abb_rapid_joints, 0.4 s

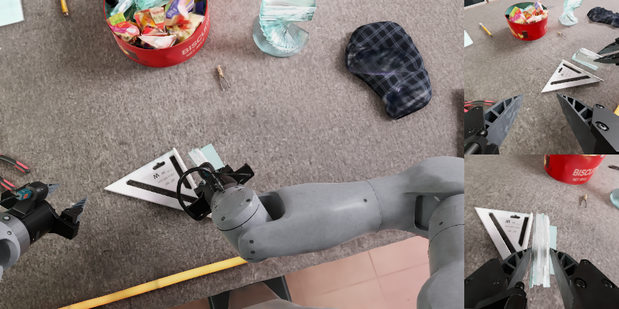R joints -57 -59 7 -118 91 25 -79, 315 17 76, 52 12 -84, 34 -94 8, 30. L joints 35 7 -2 -120 -64 24 -13, 337 283 150, 44 -37 -82, -64 -76 0, 59. Camera 148 17 945, 22 -6 -97, -27 -96 0
T_ROB_R: MoveAbsJ [-56.6,-59.2,6.7,-118.3,91.3,24.6,-79.4], vmax, fine, tool0;
T_ROB_R: g_MoveTo 29.6;
T_ROB_L: MoveAbsJ [34.7,7.4,-2.3,-120.1,-64.0,23.6,-13.4], vmax, fine, tool0;
T_ROB_L: g_MoveTo 59.1;

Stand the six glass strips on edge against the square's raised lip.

T_ROB_R: MoveAbsJ [-58.0,-63.6,11.0,-113.0,97.3,23.1,-80.4], vmax, fine, tool0;
T_ROB_R: g_MoveTo 0.0;
T_ROB_L: MoveAbsJ [34.7,7.4,-2.4,-120.1,-64.0,23.6,-13.4], vmax, fine, tool0;
T_ROB_L: g_MoveTo 59.8;
